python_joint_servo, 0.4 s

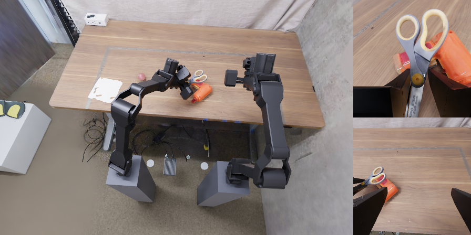R joints 1 70 75 -44 0 1, 353 -246 280, 77 1 -64, 0 -100 -1, 86. L joints -24 115 75 0 20 28, 462 -20 80, 51 -60 -61, -83 -54 -16, 20. Camera -194 10 908, 47 2 -88, 7 -100 2
right.servo_j([0.015, 1.219, 1.301, -0.772, 0.005, 0.016])
right.gripper.move(0.086)
left.servo_j([-0.422, 2.009, 1.306, -0.005, 0.353, 0.489])
left.gripper.move(0.020)

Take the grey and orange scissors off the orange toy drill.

left.servo_j([-0.417, 2.033, 1.350, -0.035, 0.349, 0.492])
left.gripper.move(0.000)
